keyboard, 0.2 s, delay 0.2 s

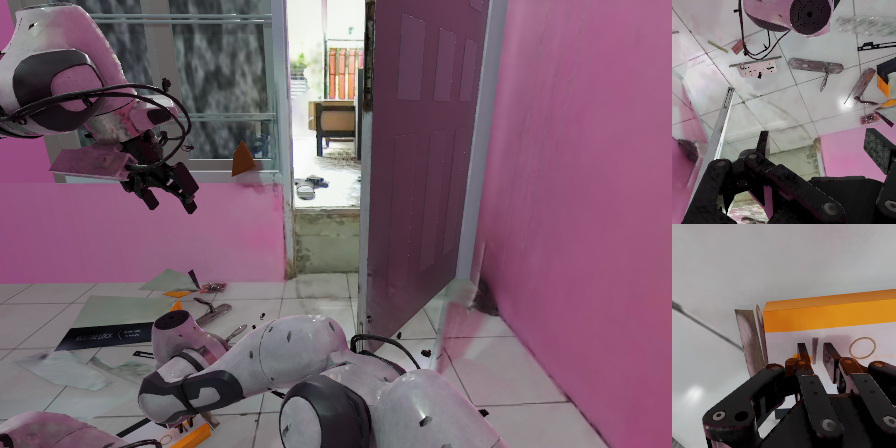R -381 755 660, -11 99 12, -73 0 -69, 20. L -315 188 643, 14 90 41, -95 0 31, 88. Camera 798, 0 32 95, 100 0 0

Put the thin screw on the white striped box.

R> d2 r13 w1 x1
